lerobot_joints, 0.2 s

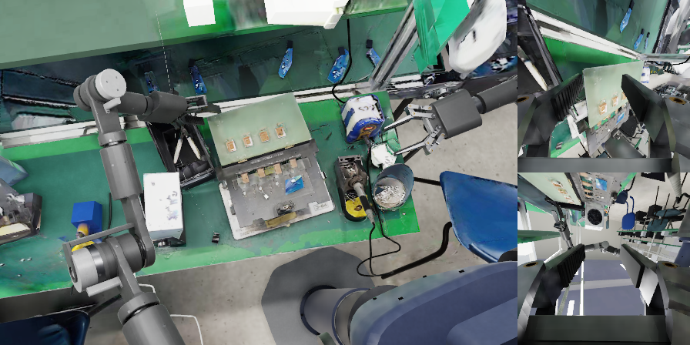R joints -85 43 79 -107 129 70 94, 368 -174 296, 1 99 -10, -99 0 -11, 53. L joints 13 79 120 35 104 101 -12, 637 181 172, -6 -66 -75, -7 -75 66, 57. Camera 183 230 1226, 24 -10 -97, -38 -92 0
{"right_j1.pos": -84.9, "right_j2.pos": 42.6, "right_j3.pos": 78.7, "right_j4.pos": -107.0, "right_j5.pos": 128.8, "right_j6.pos": 70.3, "right_j7.pos": 94.3, "right_grip.pos": 70, "left_j1.pos": 13.2, "left_j2.pos": 78.6, "left_j3.pos": 120.1, "left_j4.pos": 34.7, "left_j5.pos": 104.1, "left_j6.pos": 101.0, "left_j7.pos": -12.4, "left_grip.pos": 76}

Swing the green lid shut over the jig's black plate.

{"right_j1.pos": -84.9, "right_j2.pos": 42.6, "right_j3.pos": 78.7, "right_j4.pos": -107.0, "right_j5.pos": 128.8, "right_j6.pos": 70.3, "right_j7.pos": 94.3, "right_grip.pos": 72, "left_j1.pos": 13.2, "left_j2.pos": 78.6, "left_j3.pos": 120.4, "left_j4.pos": 34.7, "left_j5.pos": 104.4, "left_j6.pos": 101.0, "left_j7.pos": -12.5, "left_grip.pos": 78}
